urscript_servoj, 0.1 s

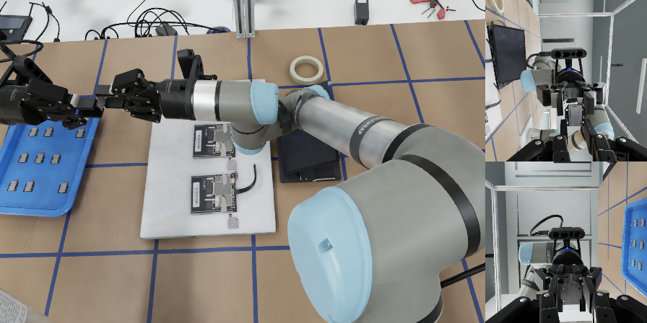R joints 114 -40 79 -219 -29 90, 554 264 300, 10 99 0, -1 0 -100, 34. L joints -59 -119 -83 -157 37 90, 531 286 299, -10 -100 0, -1 0 100, 24. Camera 188 -11 778, 42 4 -91, -2 -100 -5
servoj([1.9829, -0.7051, 1.3864, -3.8270, -0.5143, 1.5725]) # right
rq_move(157) # right
servoj([-1.0297, -2.0810, -1.4519, -2.7460, 0.6443, 1.5636]) # left
rq_move(186) # left

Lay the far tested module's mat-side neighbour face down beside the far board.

servoj([1.9832, -0.7060, 1.3879, -3.8268, -0.5138, 1.5714]) # right
rq_move(167) # right
rq_move(255) # left
